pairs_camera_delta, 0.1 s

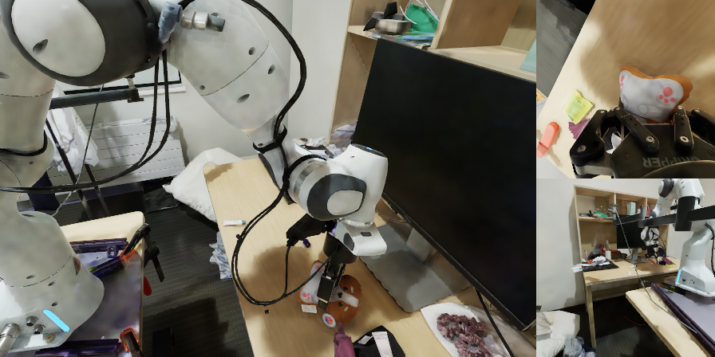R 135 265 639, -15 92 36, 48 -25 84, 66. Camera 635, 0 -81 -58

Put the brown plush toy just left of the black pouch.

position x=+11 y=+17 z=+17 rotation rx=+0.1 ry=+0.1 rz=+0.2 grip=-40
